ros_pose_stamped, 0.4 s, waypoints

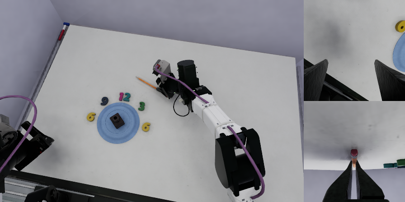R 500 39 19, 28 78 -56, -93 37 4, 5. L 166 379 121, 48 21 -85, 72 -65 25, 75. Camera 145 1 779, 36 7 -93, 19 -98 0
right_pose: {position: {x: 0.4995, y: 0.0388, z: 0.0191}, orientation: {x: -0.490, y: 0.735, z: 0.277, w: 0.378}}
right_gripper: {position: 0.0052}
left_pose: {position: {x: 0.1663, y: 0.3787, z: 0.1208}, orientation: {x: 0.865, y: 0.420, z: 0.275, w: 0.010}}
left_gripper: {position: 0.0750}

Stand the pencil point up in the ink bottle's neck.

right_pose: {position: {x: 0.4715, y: 0.0544, z: 0.0405}, orientation: {x: -0.560, y: 0.663, z: 0.318, w: 0.382}}
right_gripper: {position: 0.0000}
left_gripper: {position: 0.0752}
